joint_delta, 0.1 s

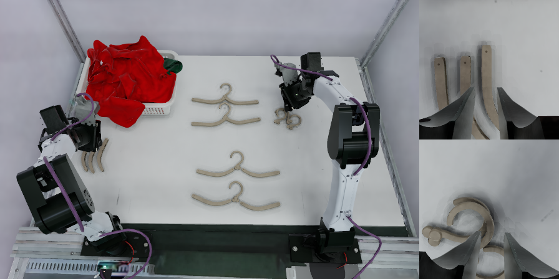R joints 4 126 99 -37 -15 -29, 495 -246 32, 39 29 -87, 59 -81 -1, 24. L joints 29 85 46 -17 27 33, 323 418 63, 66 -14 -74, -22 -98 0, 25. Camera -156 15 947, 48 2 -87, 3 -100 -1

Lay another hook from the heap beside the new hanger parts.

R499505490514500499499 L500500500500500500499
